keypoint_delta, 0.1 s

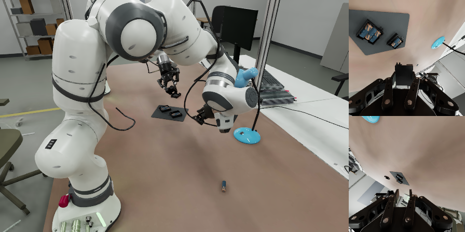R 112 519 851, -41 61 68, -54 44 -72, 36. L -18 515 1135, 24 59 -77, 89 -45 -7, 52. Camera 694, 0 53 85, 100 0 0

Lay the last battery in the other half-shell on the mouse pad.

R509508456528545474504520471 L491505497453553526528517533
